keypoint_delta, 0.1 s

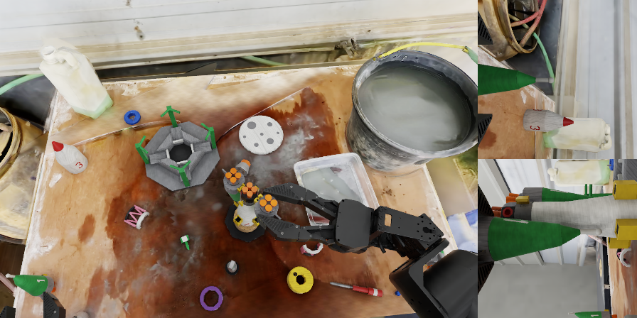R 48 538 168, -97 -1 25, -25 0 -97, 42. L -414 680 15, -35 18 92, 93 0 36, 67. Camera 761, 0 90 44, 100 0 0

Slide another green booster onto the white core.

R499504501489500462510500542 L500500500504500502496500498
